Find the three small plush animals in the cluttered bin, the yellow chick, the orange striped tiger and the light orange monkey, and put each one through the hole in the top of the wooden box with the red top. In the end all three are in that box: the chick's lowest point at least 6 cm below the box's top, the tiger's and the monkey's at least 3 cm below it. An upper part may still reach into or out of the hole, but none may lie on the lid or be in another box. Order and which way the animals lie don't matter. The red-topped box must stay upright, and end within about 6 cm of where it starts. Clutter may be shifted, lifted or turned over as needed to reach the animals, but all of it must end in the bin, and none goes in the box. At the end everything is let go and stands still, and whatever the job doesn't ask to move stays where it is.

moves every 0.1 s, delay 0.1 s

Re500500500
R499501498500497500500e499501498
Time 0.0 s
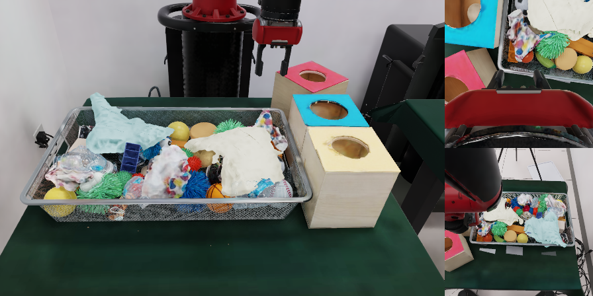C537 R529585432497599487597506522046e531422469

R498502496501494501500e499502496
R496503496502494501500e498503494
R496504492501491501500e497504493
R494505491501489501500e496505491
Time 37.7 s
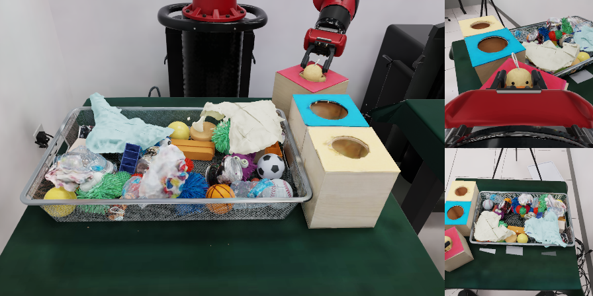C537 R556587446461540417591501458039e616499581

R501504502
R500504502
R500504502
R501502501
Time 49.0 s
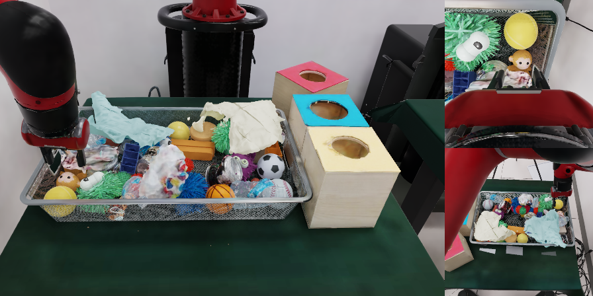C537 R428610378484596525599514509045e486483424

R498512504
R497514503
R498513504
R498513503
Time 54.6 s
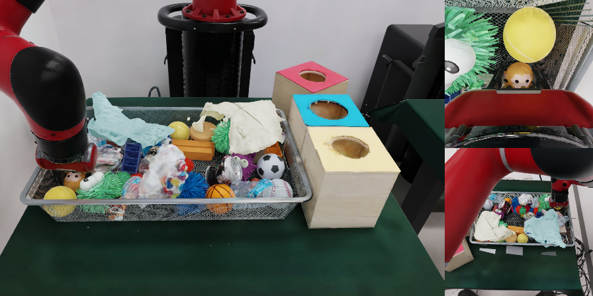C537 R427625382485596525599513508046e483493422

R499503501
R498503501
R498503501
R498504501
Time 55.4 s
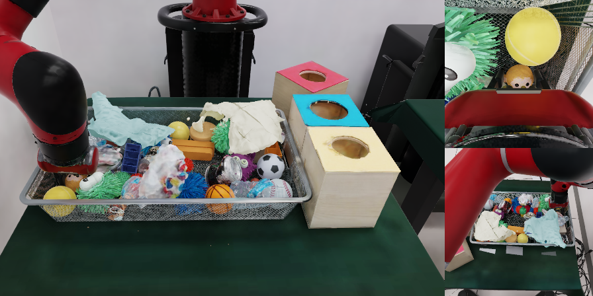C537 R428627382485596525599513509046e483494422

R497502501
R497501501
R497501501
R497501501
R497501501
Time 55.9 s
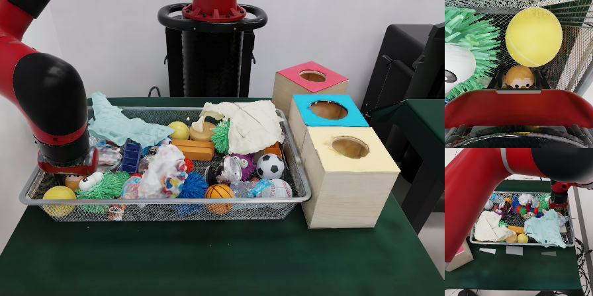C537 R427628382485596525599513508046e483495422

R498501501
hold
R500500501500500500495
R500500500500500500495
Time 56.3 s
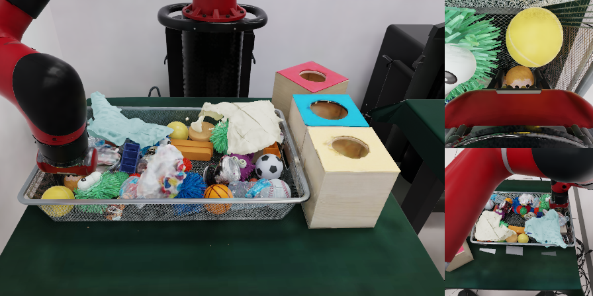C537 R427628382485596525599514508045e482495422

R500500500500501500490
R501499500500500500490
R501499500500500500490
R502499500500500499490
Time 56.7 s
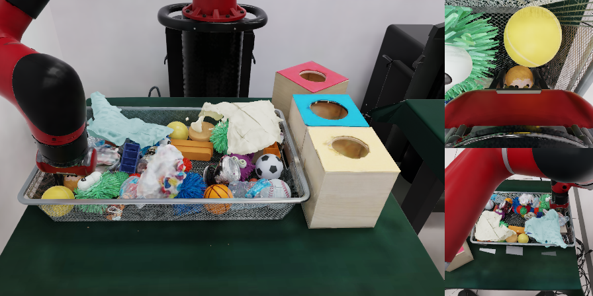C537 R426628382484596525599514508041e482495422

R502499500500500499495
R502499500500500500495
R502499499500500500495
R502498499500500500505
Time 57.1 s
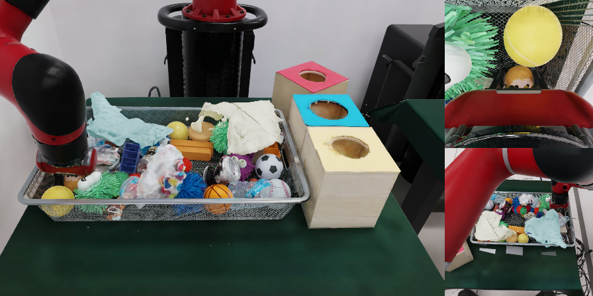C537 R426628382485596525599514508041e482494422

R502498499
R502499499
R502498499
R502498499
R502499499
R502498499
R502498499
R502499499
R502498499
R502498499
R502498499
R502498499
R502499499
R502499499
R502499499
R502499499
R502499499
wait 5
R504489486497500499500
R507479472493500499500
R505472469487500499500
R503471475483500499500
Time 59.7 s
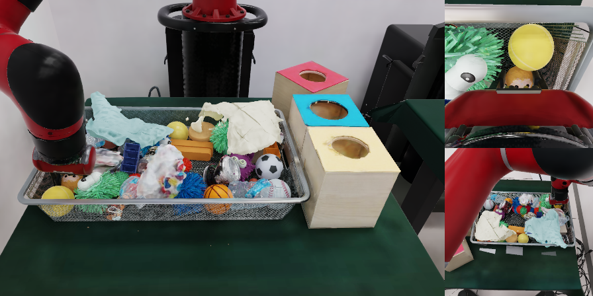C537 R428623376485597518599514507041e482490423

R501470483482500498500
R499469482481501498500
R500466485482501498500
R501463488483501498500
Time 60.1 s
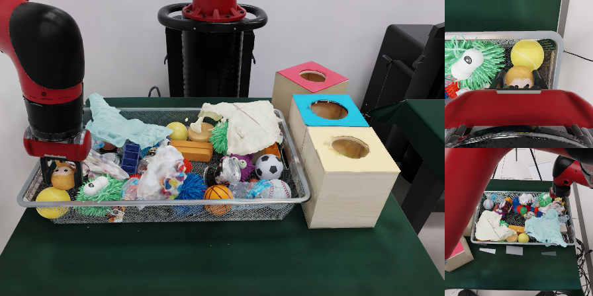C537 R429612368487599493599514505041e478472428

R506457496486501498500
R508453502489501498500
R518455511492504500500
R526460518494506502500
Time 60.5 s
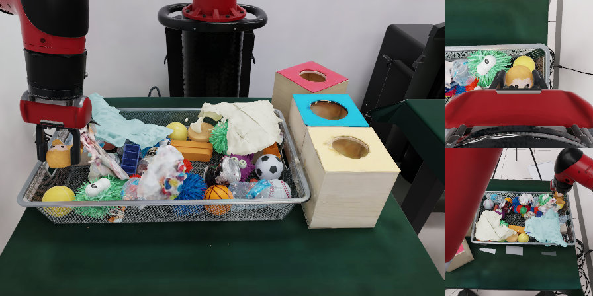C537 R432596366488596475599512500041e473453437

R536465523496506504500
R540467524497506504500
R542468525497505504500
R541468525496505504500
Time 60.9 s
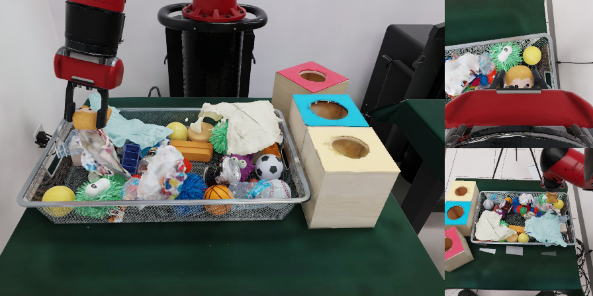C537 R445582375481594470598516488041e487438446

R540468526496505504500
R540467526497506504500
R541467525497506504500
R542467523496505504500
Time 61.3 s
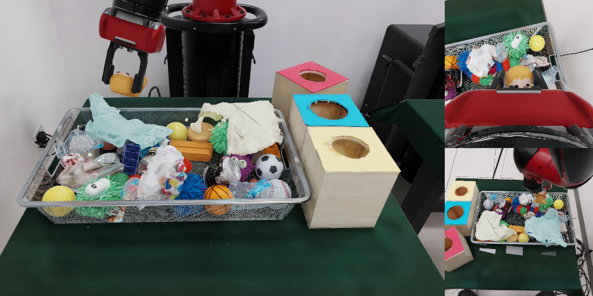C537 R459570386474591468595519477041e510428457

R543468524496505504500
R542468525496505505500
R528480515498501504500
R514493505
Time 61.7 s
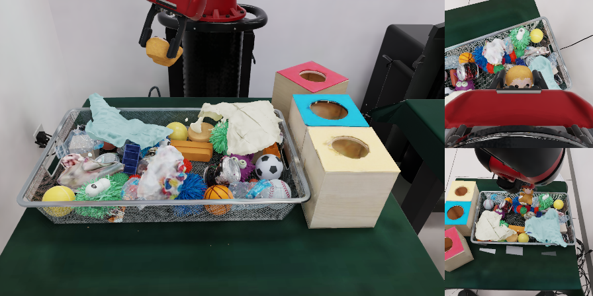C537 R474558395466588466592522467041e533423470

hold
hold
hold
R503501498499500499500e501501500
R516503494498500498500e507502501
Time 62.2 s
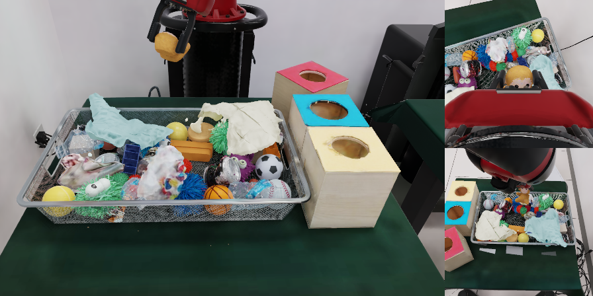C537 R476557396466587465592523468041e538422473

R535507492496501497500e515504504
R554509486493500497500e525506506
R569512486492500495500e533509510
R580516490492501495500e539510514
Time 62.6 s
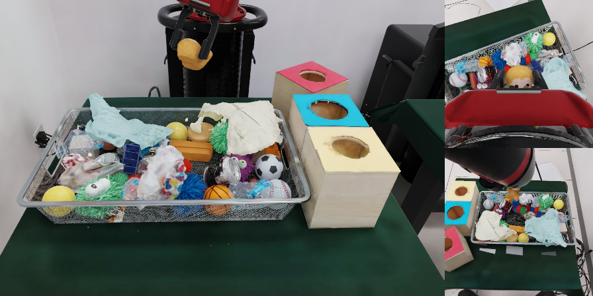C537 R489558391468585458592516463041e545424475

R587519498492502495500e546513519
R593523509492502495500e550514524
R590523515492502497500e551515529
R584523525492503498500e553516536
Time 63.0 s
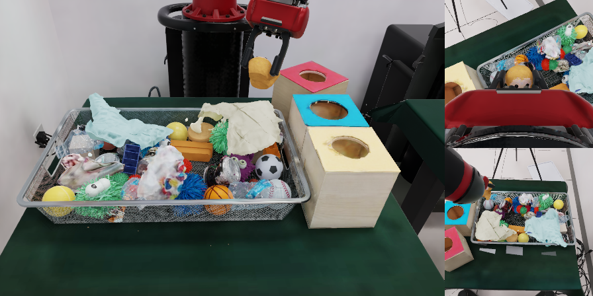C537 R520564389471580448590504456041e561428483

R579526538493504499500e554517542
R567525546493504502500e552518548
R557524554493505504500e549518553
R545521559493505506500e545518556
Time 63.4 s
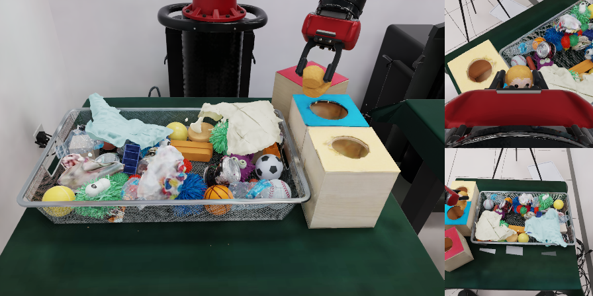C537 R545571402465573441584497446041e581435499

R534518561493504508500e540518558
R523514560493503509500e535517558
R515509557493502509500e529516556
R508504552493502510500e523514553
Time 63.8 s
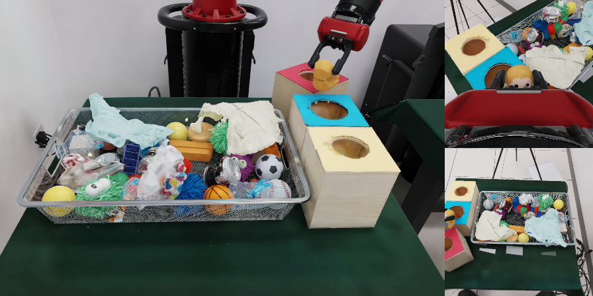C537 R554576423452561437579498439041e595442520

R503501545494501509500e518513547
R502500538495500507500e513511539
R499498527496500506500e509508529
R501500516498500504500e505505517
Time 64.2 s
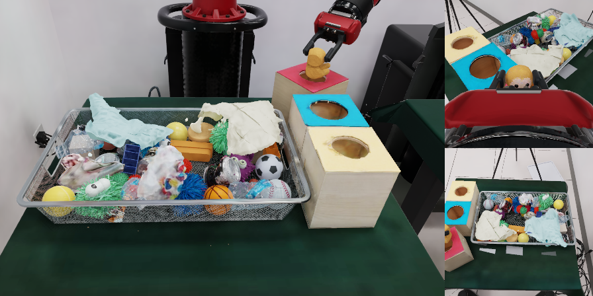C537 R553575439443548433577501436041e601446536

R502501507e502503507
R501501503
hold
hold
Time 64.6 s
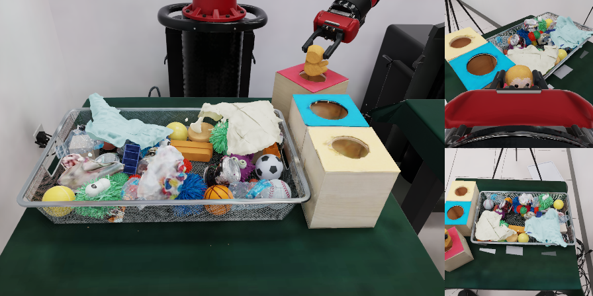C537 R554575442442546433577502436041e603447540

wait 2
R499504501497499498500
R497509502495499495500
R495511503497500498500
R496511503
R501511503
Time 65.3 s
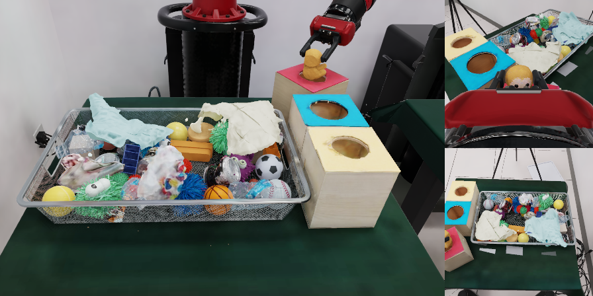C537 R553579443444545430577496436041e604450539

R503510502
R503508502
R503508501
R503508501
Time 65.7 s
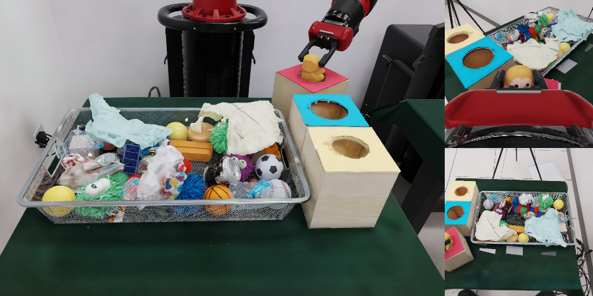C537 R553582445444545430577496436041e606453538

R503507501
R503506501
R503506501
R502505501
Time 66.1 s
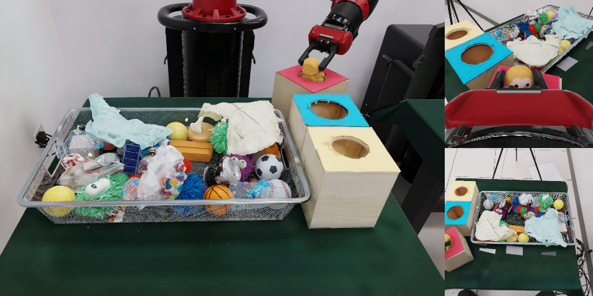C537 R554585445444545430577496436041e607455538

R502504501
R502504500
R503504500
R503504500
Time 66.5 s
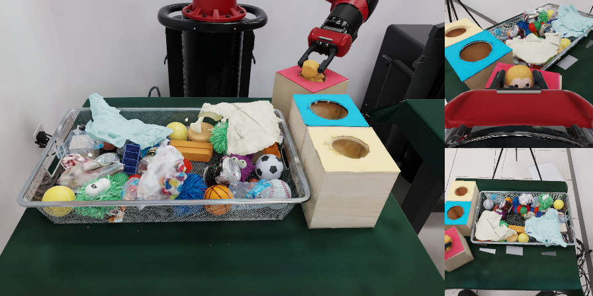C537 R554586446444545430577496436041e608456537

R503503500
R502503500
R502503500
R502503500
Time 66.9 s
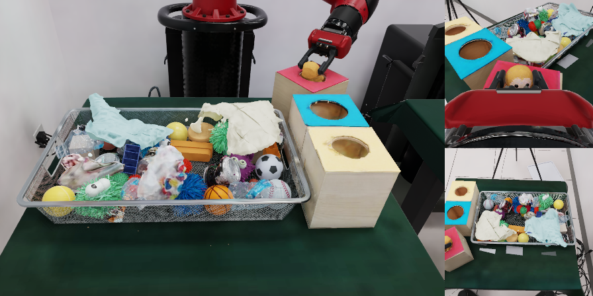C537 R554587446444545430577496436041e608457537

R503503500
R503503500
R503503500
R502503500
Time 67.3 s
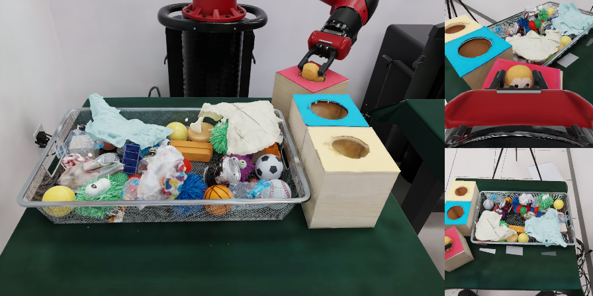C537 R554588447444545430577497436041e608458537

R502502500
R502502500
R503503500
R502503500
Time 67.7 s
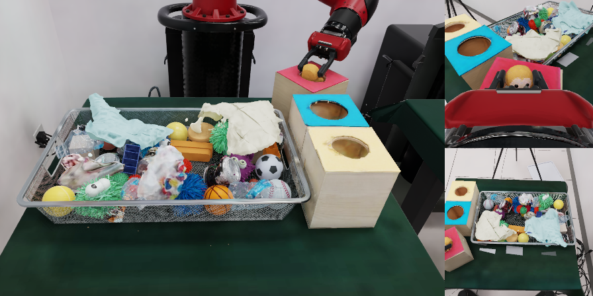C537 R554589447444545430577496436041e609459537

R502501499
R502500499
R502500499
R502500499
R502500499
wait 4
R500500500500500500514
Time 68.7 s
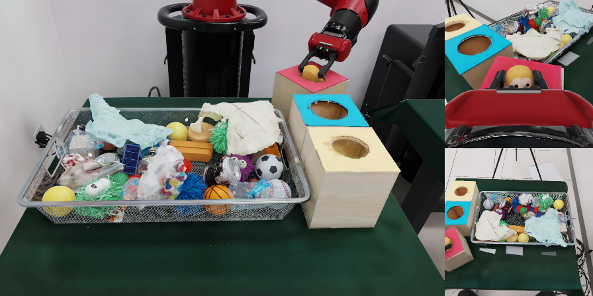C537 R555590447444545430577496436041e609459537

R500500500500500500505
hold
hold
hold
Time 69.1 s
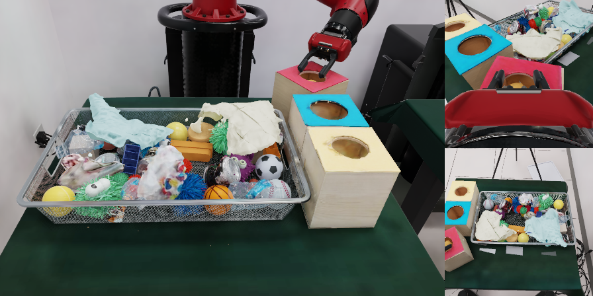C537 R555590447444545430577496436045e609459537

hold
hold
hold
hold
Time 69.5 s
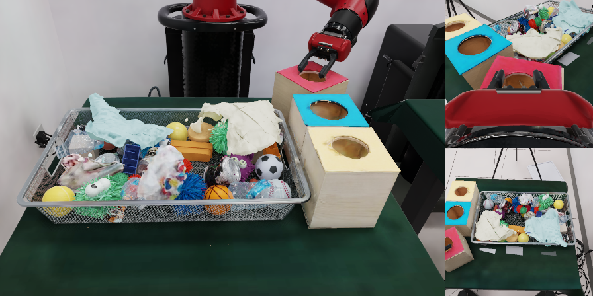C537 R555590447444545430577496436045e609459537

hold
hold
hold
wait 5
R495481496501499500460
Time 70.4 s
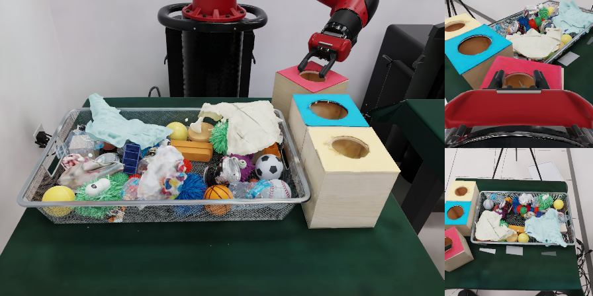C537 R555590447444545430577496436045e608458537

R491462491502498499460
R475455480503498498469
R465461473505497498489
R454464468506498499500
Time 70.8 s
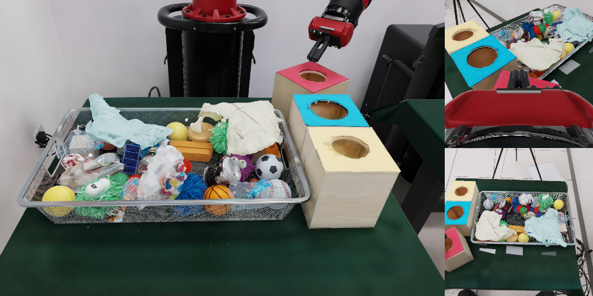C537 R552578442449550430581498441000e602447535

R453464467506499498500
R453464467506499498500
R453464467506499498500
R453465468506499497500
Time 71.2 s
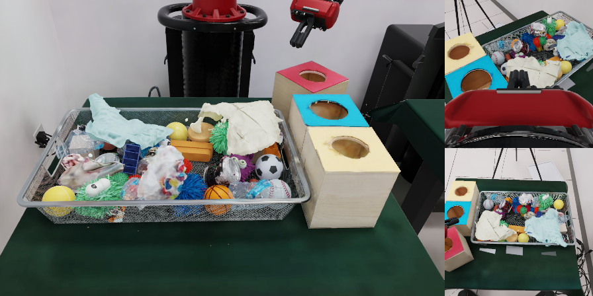C537 R538566430455558432585503447000e588434521

R454464466505499497500
R454463465504500497500
R455463466505499497500
R455463466505499497500
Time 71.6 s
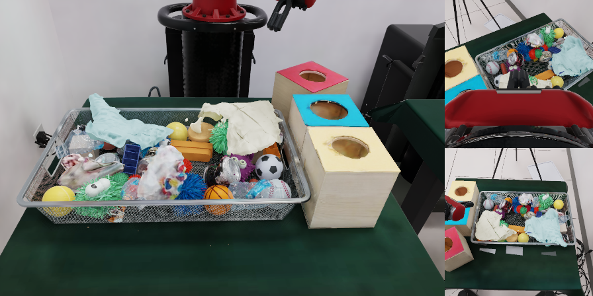C537 R523554419461567437588506453000e571421511

R454462465504499497500
R470476478
R483488490
R497500500
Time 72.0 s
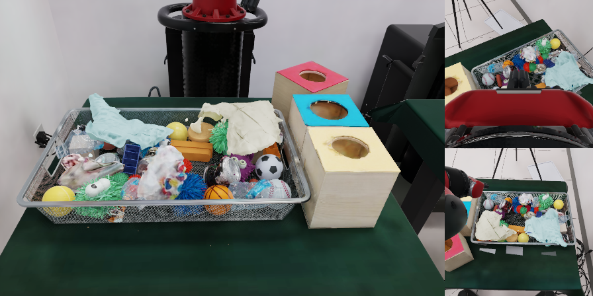C537 R511543408464571439589506455000e559415508

hold
R499502497501500500500e501502496
R499507486504498500500e500505485
R497514472507496500500e497510467
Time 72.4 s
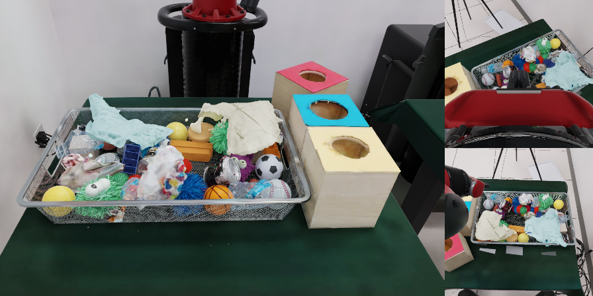C537 R511543407465572440589507456000e558416505

R493521458509494500500e492516450
R488529448512492499500e485521437
R480536441514491499500e477527426
R469541438516491499500e467533420
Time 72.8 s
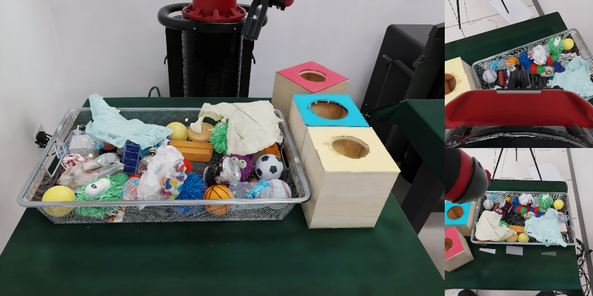C537 R511553391472581448594512469000e554422487

R460547442517491498500e457538418
R451551446517491496500e445543419
R443554455518492495500e435547424
R434555463518492495500e427550430
